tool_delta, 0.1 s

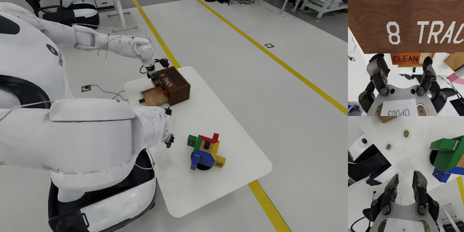R -46 678 390, 7 95 30, 98 0 -21, 38. L -129 755 900, 16 99 6, 47 -3 -88, 93. Camera 865, 0 78 62, 100 0 0

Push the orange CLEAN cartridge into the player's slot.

R500500500500500500499 L487512474500510500480
